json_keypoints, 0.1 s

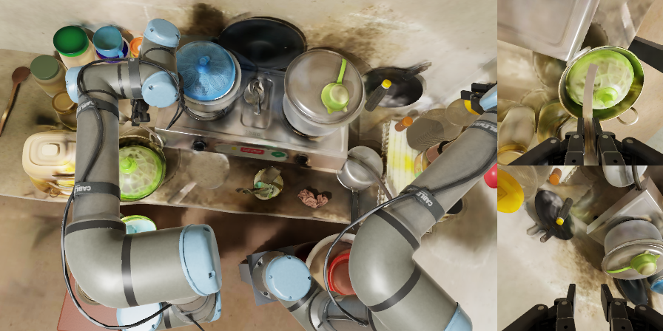R 343 -684 500, 63 21 -75, -37 93 -5, 33. L 509 139 252, -25 38 -89, -97 -10 23, 12. Camera 76 9 1203, 25 -16 -96, -21 -97 11
{"right": {"points": [267.7, -709.8, 589.9, 353.3, -708.7, 501.7, 333.4, -659.6, 499.0]}, "left": {"points": [538.9, 93.6, 359.2, 493.5, 137.6, 255.9, 524.9, 140.8, 248.6]}}

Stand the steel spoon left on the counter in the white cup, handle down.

{"right": {"points": [267.8, -709.6, 590.0, 353.3, -708.3, 501.9, 333.7, -659.8, 499.1]}, "left": {"points": [501.8, 22.7, 368.6, 465.1, 77.2, 267.6, 484.7, 79.4, 263.7]}}
